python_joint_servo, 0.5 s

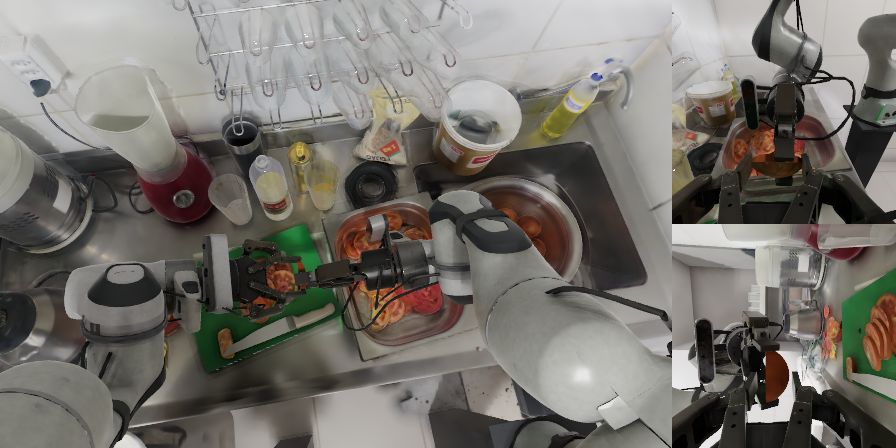R joints 73 25 -49 -141 120 86 -66, 395 133 464, 0 100 -4, 5 -4 -100, 42. L joints -19 -2 29 -148 -69 104 145, 403 138 471, 0 -93 -37, -100 0 0, 60. Camera 222 97 1207, 35 -5 -94, -16 -99 0
right.servo_j([1.274, 0.439, -0.851, -2.468, 2.103, 1.498, -1.144])
right.gripper.move(0.042)
left.servo_j([-0.332, -0.043, 0.504, -2.585, -1.196, 1.824, 2.533])
left.gripper.move(0.060)

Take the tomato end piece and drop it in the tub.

right.servo_j([1.262, 0.454, -0.841, -2.452, 2.101, 1.500, -1.124])
